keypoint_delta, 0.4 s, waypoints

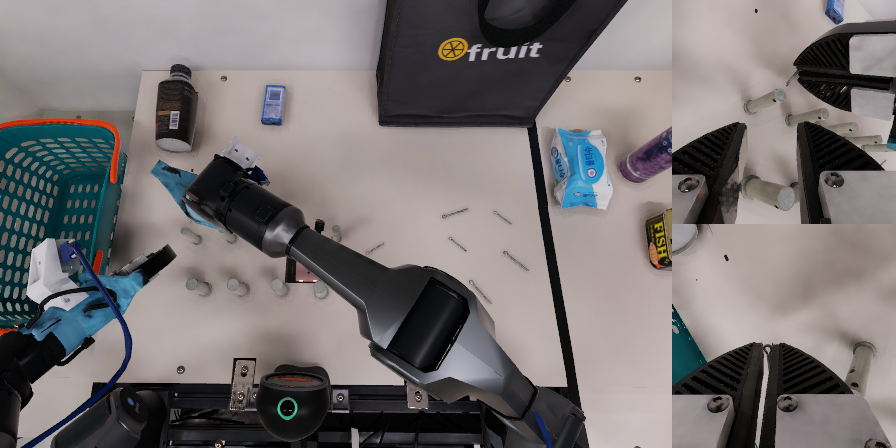R -230 620 217, -42 87 25, 75 48 -45, 5. L -276 596 126, 36 64 68, 79 -60 15, 32. Camera 691, -1 96 29, 100 1 0

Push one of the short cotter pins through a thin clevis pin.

R498501496503503496496499500 L500500500503498501496503499
